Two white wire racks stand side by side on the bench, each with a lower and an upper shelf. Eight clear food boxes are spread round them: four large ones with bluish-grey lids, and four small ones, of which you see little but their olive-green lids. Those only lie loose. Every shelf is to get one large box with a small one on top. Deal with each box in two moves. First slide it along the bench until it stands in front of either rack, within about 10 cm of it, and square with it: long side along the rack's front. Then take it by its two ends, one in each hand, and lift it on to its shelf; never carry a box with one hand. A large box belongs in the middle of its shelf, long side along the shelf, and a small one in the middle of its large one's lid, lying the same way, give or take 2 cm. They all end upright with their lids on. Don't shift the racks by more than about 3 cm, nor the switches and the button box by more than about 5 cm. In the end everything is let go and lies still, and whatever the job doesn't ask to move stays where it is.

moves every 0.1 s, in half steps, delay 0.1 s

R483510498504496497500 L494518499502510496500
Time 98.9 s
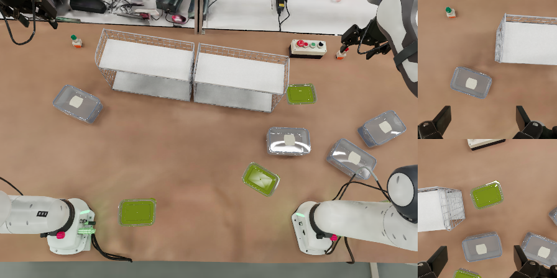C573 R629683382496600501597504478087e628630262 L377677395507600501599493492087e365632277

R469520495505492496500 L487536500503518495500
R429544489513478488495 L468580497508538488495
R405560483520468483495 L457606496513556484495
R385574479526462480485 L445628492514564480489
R387576479526462480489 L445628494516566481493
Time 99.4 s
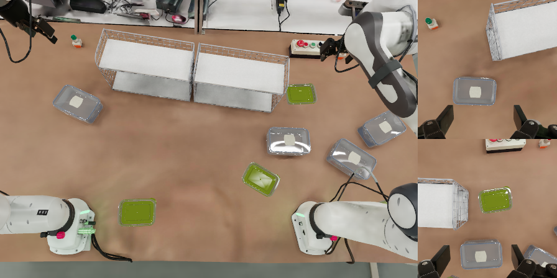C573 R609694379505599514600495500080e626629254 L368697395518598503587485454080e363631274

R391574485525462481480 L448624496516568481489
R388574486525464481489 L446624495515570483494
R388572486524464483480 L443624498515570483489
R389572484524464483490 L442624500515570483494
R388572486523466485480 L442622500515570483491
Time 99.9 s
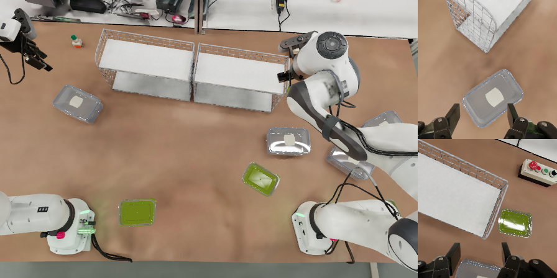C573 R580713375512592538592475532049e622629245 L353730392534594498538485409062e358634281

R386572487523466485490 L442622500514570485500
R383572487523466485480 L445622503513568484495
R385572488523466485490 L445622503513566484500
R385572488523466485480 L447614502511562483500
R386570491523468485490 L453604501510558485500
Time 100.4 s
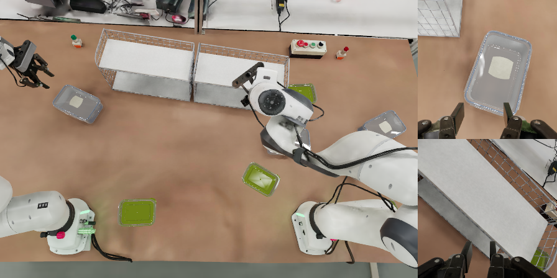C573 R549732370508581558572455552027e616631254 L338763391542590485476495403056e350645299

R383568492523468485481 L470566502505538489500
R381568491523466485490 L482536504503520495500
R381568491523464485484 L495504502502508496500
R380570488525464486493
R379568490525466486493
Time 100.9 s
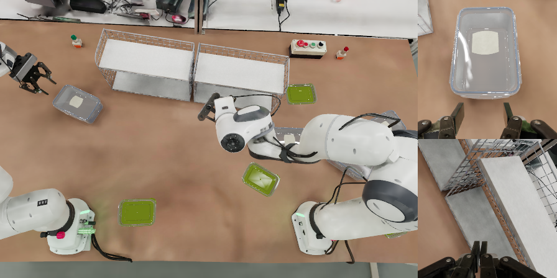C573 R519750366497567574545435561000e608638277 L334773391544588480458500409056e345653308

R378570487526464484500
R378568487524464483500
R378570487524462483500
R393560490520472488500
R405554492513480491500
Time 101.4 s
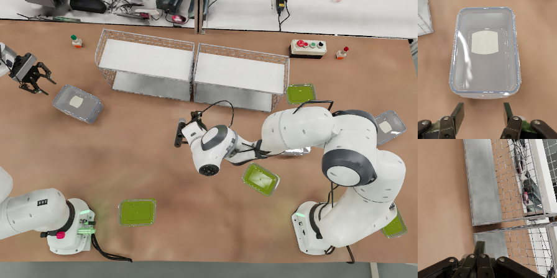C573 R489769361480552583515418555000e593653294 L334773391544588480458500409056e344653308

R441530497507490495500 Le489498495
R469514500 Le488498494
R495500502
R497498501
hold
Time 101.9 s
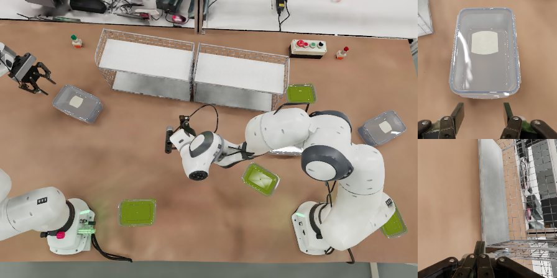C573 R481773361478550584510416553000e585661297 L334773391544587480458500409056e343654308

hold
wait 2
L500510500
L500520500
L499546502
L497562501
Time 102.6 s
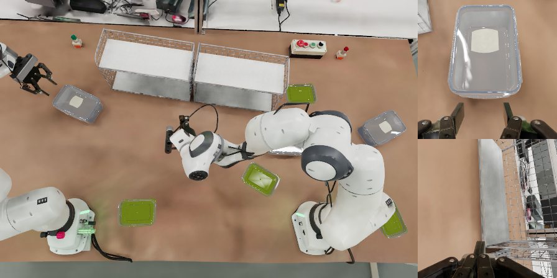C573 R481773361478550584510416553000e585661297 L334777391543588479458500409056e343655309

L499570502502502501500
L504564502
L518542496
L529526488e493498496
L540508478500494500500e499478479
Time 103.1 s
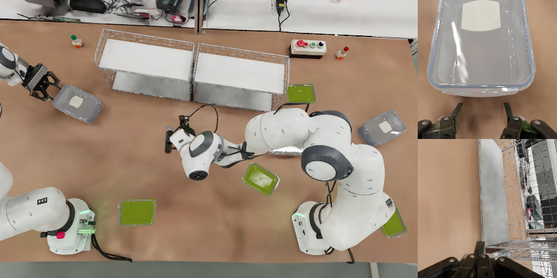C573 R481773361478550584510416553000e585661297 L336791390543588479457500410056e342658312

L546500467500488500500
L558498453502482501500
L571498449503478499500
L582500445502474501500
L585498447501472498500
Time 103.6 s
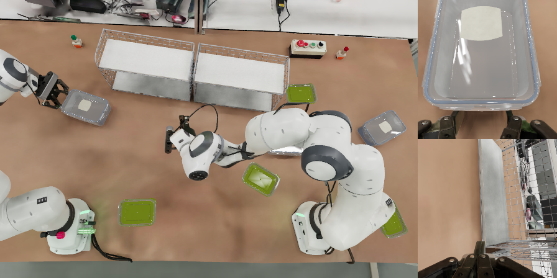C573 R481773361478550584510416553000e585661297 L351791379545588486473499404056e346650304

L590500452503472499500
L592500455503470499500
L594500461502470501500
L599498465500472500500
L598498476500474500500
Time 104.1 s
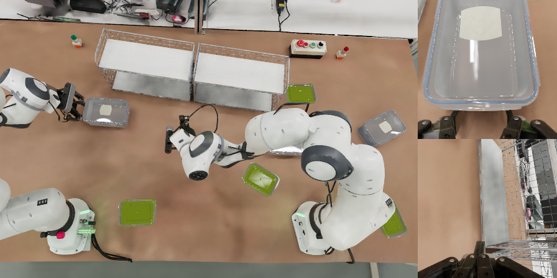C573 R481773361478550584510416553000e585661297 L375791368547588499499499400056e355641296

L599500481502476501500
L599500495502486501500
L600500502
L597500520501506498500
L594502528501514498500
